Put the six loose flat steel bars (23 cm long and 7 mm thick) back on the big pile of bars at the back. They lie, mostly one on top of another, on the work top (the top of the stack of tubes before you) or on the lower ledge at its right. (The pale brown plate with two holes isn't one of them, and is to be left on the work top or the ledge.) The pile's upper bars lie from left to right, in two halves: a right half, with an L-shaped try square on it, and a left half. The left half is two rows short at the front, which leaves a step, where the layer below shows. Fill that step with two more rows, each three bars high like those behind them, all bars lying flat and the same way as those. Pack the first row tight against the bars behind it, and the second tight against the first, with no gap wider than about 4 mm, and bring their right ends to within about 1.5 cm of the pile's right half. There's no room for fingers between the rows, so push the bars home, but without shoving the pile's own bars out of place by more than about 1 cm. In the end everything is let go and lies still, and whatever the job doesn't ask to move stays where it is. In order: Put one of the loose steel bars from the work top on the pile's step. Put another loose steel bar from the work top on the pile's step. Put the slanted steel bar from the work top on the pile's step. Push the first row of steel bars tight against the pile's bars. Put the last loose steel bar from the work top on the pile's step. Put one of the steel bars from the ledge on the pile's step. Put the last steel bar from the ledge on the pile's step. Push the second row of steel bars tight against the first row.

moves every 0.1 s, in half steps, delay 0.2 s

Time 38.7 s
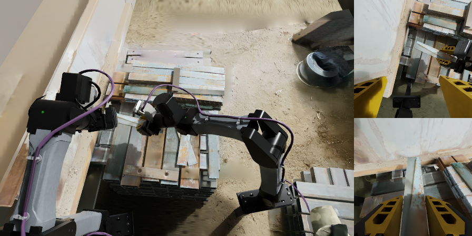C560 R466691355419553524528498596038 L435654335490590541598503519093

R498510521502494496490
R497508556508488497490
R498514589513484494490
R503536627515478487490
R508564648514474478490
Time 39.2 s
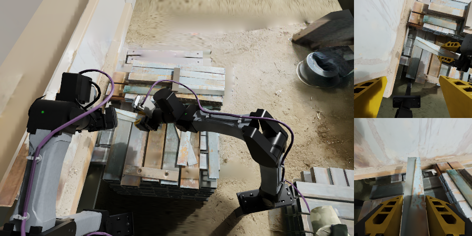C560 R464683363416547526526493596038 L435654335490590541598503519093

R512588647506474477490
R517598637498476477490
R519608608490478478490
R519610587485480479490
R524622545482482481490
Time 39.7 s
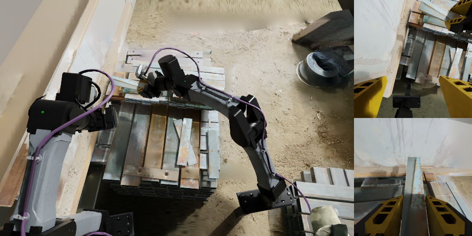C560 R466682402415544529522478595038 L435654335490590541598503519093

R530634516480484482490
R528630488479484483490
R519622482480486485490
R511614478479488488490
R510606479481488486490
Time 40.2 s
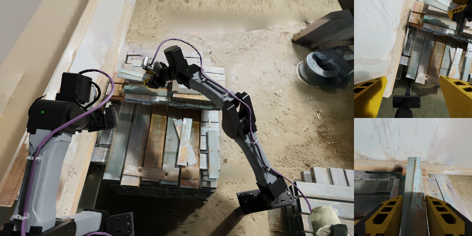C560 R469688409416547527519478596038 L435654335490590541598503519093

R509598482482490488490
R507592483483490490490
R507592483483492490490
R509592484483492490490
R508584487483492490490
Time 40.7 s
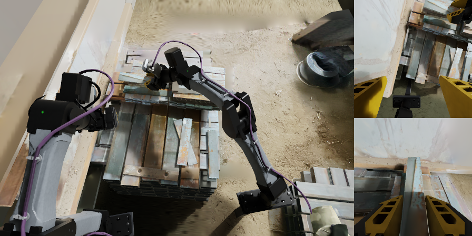C560 R470692408416549524516480597038 L435654335490590541598503519093

R506562491487496492490
R505530494492498496490
R504498495
R499486496
R501488497
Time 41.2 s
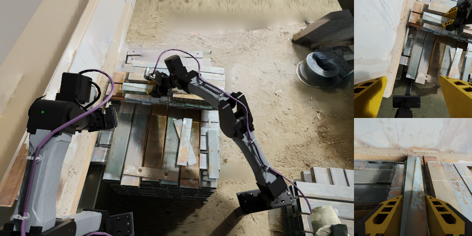C560 R471702407417553519513485598038 L435654335490590541598503519093

R501488497
R501488497
R501488497
R501488497
R501488497
R502488499
R501488497
R502488499
R502490499
R500488500
R500488500
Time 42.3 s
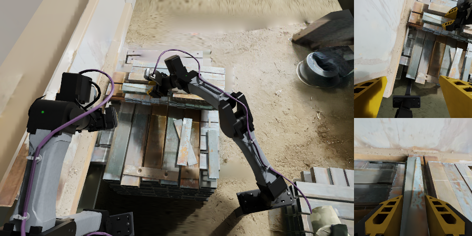C560 R471703407417553518513486598038 L435654335490590541598503519093

R500488500
R498488501
R498488501
R498488504
R498490504
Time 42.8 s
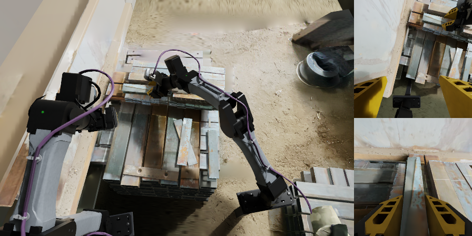C560 R471703406418554518512487598038 L435654335490590541598503519093

R498490504
R498492504
R498492504
R501500504
R503506505
R505512504
R506516505
R505514507
R503512508
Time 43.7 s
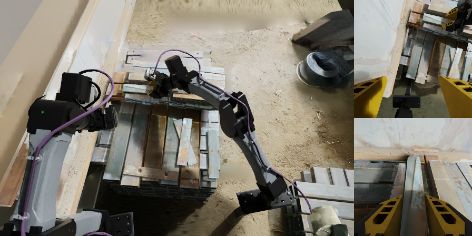C560 R471703406418554518513486598038 L435654335490590541598503519093

R505512507
R505512507
R505512507503500501514
R505510507503500501506
R505510507502500499505
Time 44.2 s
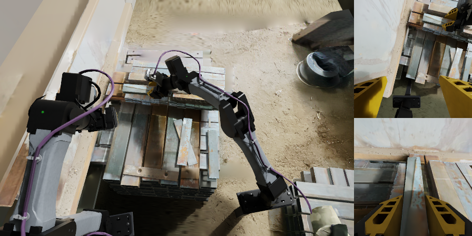C560 R471703406417553518513486598039 L435654335490590541598503519093

R506518505
R507536500494500495500
R504542495493500493500
R503540493493500493500
R502528492493500493500
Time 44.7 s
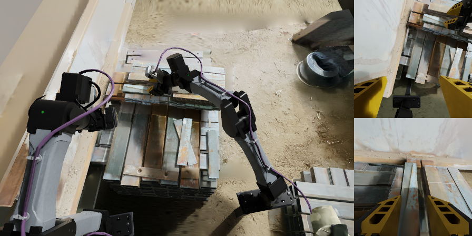C560 R472699408416550521514482598044 L435654335490590541598503519093

R502516489493500493500
R503490473493500493500
R502462457494500495500
R505460409497500495500
R506454367
R509458338501516502500
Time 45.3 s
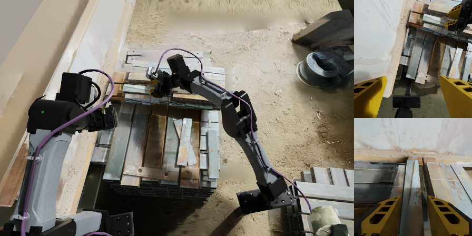C560 R474700404418553518513486598044 L435654335490590541598503519093

R507458342507530507500
R528466386508564512495
R547470434509592516495
R561472475508612519494
R569470491506622520500
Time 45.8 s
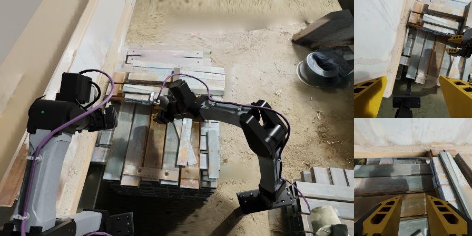C560 R481700367424559528527489596040 L435654335490590541598503519093

R575470496508628522495
R585472492506630520500
R597480486506632520495
R611488481504634517500
R623502473502632510495
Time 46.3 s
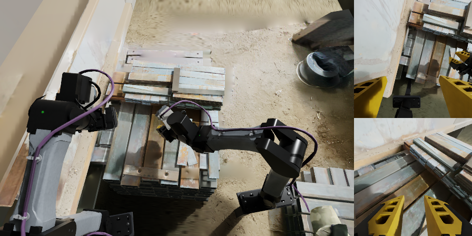C560 R490699356453555569579491561033 L435654335490590541598503519093

R623504471503628508500
R605524476508608504500
R601564477508590494500
R588586483509560484500
R565578492511538485500
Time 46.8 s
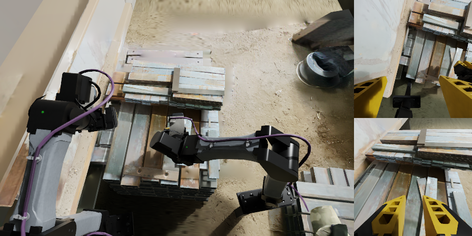C560 R501702348499558582600503500028 L435654335490590541598503519093

R540546499515522490500
R530532498515512490500
R526522499513508486500
R522514500514506485500
R517508500514504485500
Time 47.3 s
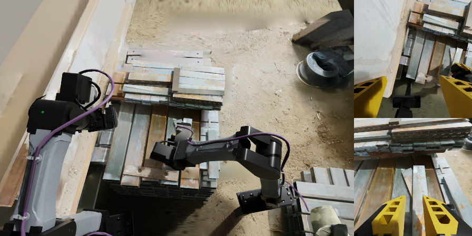C560 R507712346511559580599502485028 L435654335490590541598503519093

R517506500514504485500
R517506500513504484500
R519508499513504484500
R516506501511504488500
R516498501509502489500
